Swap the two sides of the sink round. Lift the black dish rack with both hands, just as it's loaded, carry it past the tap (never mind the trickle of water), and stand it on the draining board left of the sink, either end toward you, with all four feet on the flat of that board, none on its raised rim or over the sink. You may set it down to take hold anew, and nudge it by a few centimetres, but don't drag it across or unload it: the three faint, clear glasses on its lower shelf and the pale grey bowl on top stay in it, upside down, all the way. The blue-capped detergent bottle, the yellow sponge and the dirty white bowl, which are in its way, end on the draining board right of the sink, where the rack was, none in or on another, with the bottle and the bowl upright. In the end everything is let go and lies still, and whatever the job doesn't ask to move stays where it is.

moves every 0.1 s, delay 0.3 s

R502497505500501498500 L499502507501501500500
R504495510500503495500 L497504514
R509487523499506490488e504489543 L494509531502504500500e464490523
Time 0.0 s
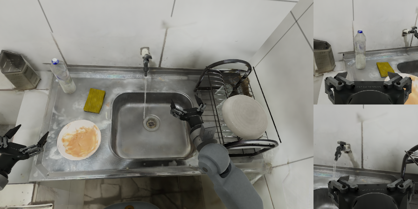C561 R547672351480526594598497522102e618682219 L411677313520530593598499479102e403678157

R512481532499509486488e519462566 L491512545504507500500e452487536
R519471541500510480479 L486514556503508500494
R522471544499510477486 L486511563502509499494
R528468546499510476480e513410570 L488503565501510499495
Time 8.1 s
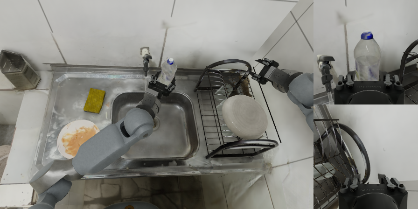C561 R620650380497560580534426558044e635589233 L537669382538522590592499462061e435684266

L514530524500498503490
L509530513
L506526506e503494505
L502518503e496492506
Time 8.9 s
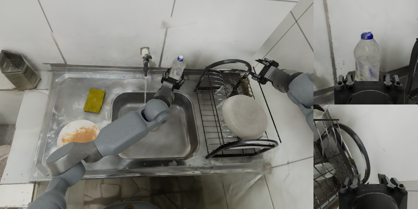C561 R620650380497560580534426558044e635589233 L548685396536523590593499463061e444675276

L501500499500500501535e494489508
L501498500501501501531
L501504499500501501514
L501505499
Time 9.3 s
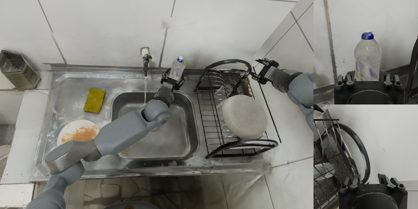C561 R620650380497560580534426558044e635589233 L548684397536523591593499464082e443673277

L501505498
L501504498
L501503499
L500503499
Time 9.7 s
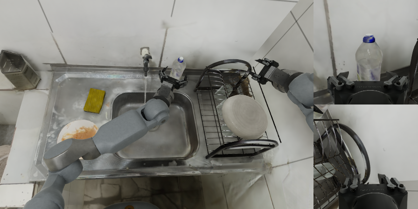C561 R620650380497560580534426558044e635589233 L548685397536523590593500463095e442672278

L500502499
hold
hold
hold
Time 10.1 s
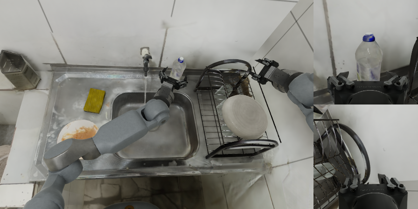C561 R620650380497560580534426558044e635589233 L548685396536523590593500463095e442672278

L497499493
L494497486
L487494469
L482491455498501500500
L478495444493502500500e461509485
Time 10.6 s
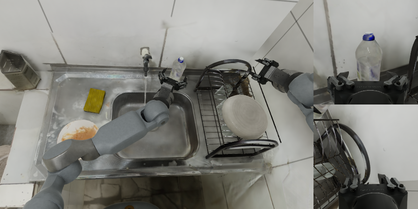C561 R620650380497560580534426558044e635589233 L546685394536523590593500463095e439673276

L474496440491502499500e459506483
L470510448486503500500
L470523455481504500500
L455520471482500502500
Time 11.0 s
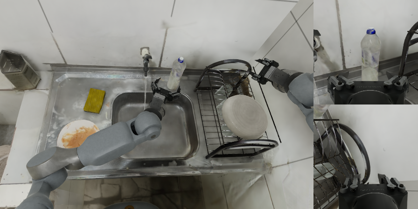C561 R620650380497560580534426558044e635589233 L535686374535532588593499463095e426677271

L445517480483498503500e460484493
L438508489487495503500e456476495
L432500496491494505500
L434497498493494504500
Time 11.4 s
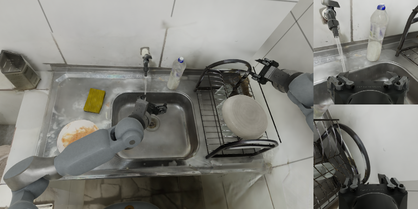C561 R620650380497560580534426558044e635589233 L518698359536557574592490463095e411677264

L432493502495493504500
L432492503496492505500e462471488
L432492504496492505500e462466488
L432494506497493505500
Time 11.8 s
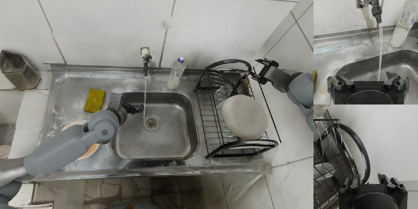C561 R620650380497560580534426558044e635589233 L490699357525568569596493473095e395668260

L434499505496493505500
L446504506497493503500
L456508507498495503500
L474513504498497502500e489481496
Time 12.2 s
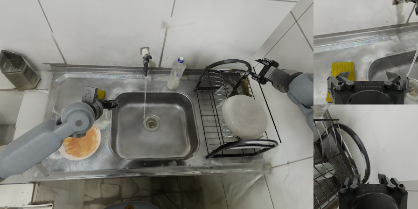C561 R620650380497560580534426558044e635589233 L462698358512574566599498484095e382657254

L486510505e493483500
L496505503
L497501502
L499498502
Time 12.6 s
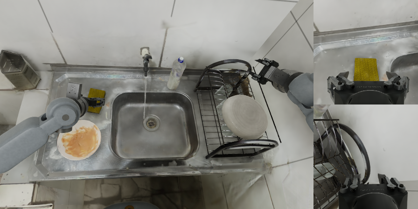C561 R620650380497560580534426558044e635589233 L450702360507575565599501488095e376650251

L499498502
L499498502
L499498501
hold
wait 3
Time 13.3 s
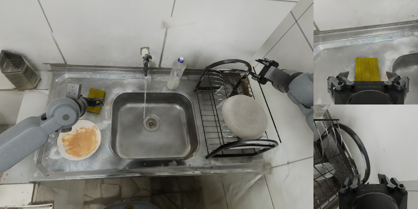C561 R620650380497560580534426558044e635589233 L449703361507576565599501489095e376649251

L500505502
L500511504500501500500
L500523505
L501530506e502494507
L501529505e501490508
L498522505
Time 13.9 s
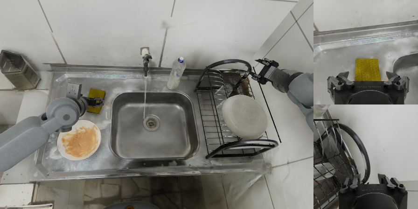C561 R620650380497560580534426558044e635589233 L450706363508575566599501488095e376649252

L499515504
L500511501
L500507500499500500460e499489505
L501505500499500500460e499485506
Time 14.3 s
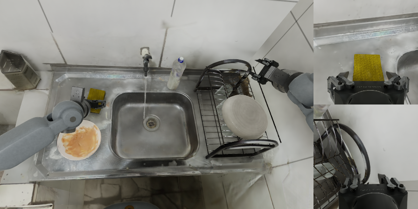C561 R620650380497560580534426558044e635589233 L450715365507575566599501488095e377647254

L498501501500500501460
L498503500500500500460
L499502499500500500460
L499502499500500500460e499489504
